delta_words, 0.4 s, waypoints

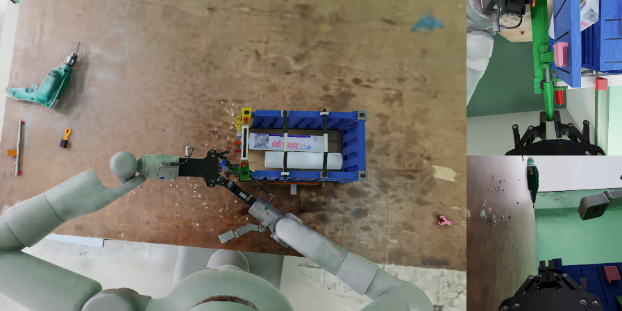R -50 1082 70, -80 0 60, 0 -100 0, 4. L 0 905 73, 97 23 -2, 2 0 100, 11. Camera 1150, 0 99 12, 100 0 0

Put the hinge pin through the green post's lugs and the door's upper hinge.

R tipaway 0 close 4 L down 9 tipaway 0 close 11
